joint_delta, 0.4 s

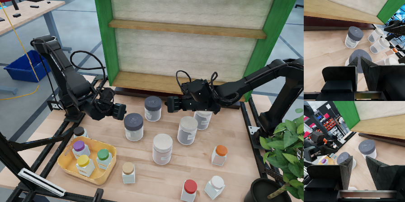R joints 13 91 54 4 33 50, -1 -21 187, 39 80 -46, 68 -59 -44, 32. L joints -36 79 43 -36 -51 -97, -48 175 147, 51 -63 -59, -49 -78 40, 6. Camera -593 -34 717, 74 11 -66, 16 -99 1

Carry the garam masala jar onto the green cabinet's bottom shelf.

R492696716413445703468 L427601558350461158494
